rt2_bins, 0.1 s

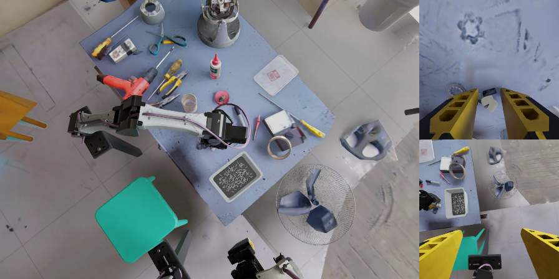R 278 -356 304, 47 0 -88, 0 -100 0, 94. L 388 -1 12, 1 2 -100, 70 -71 -1, 36. Camera 279 -132 903, 11 16 -98, 83 -56 0

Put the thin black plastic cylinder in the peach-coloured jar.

0 128 128 128 128 128 128 0 128 128 127 128 128 128 172
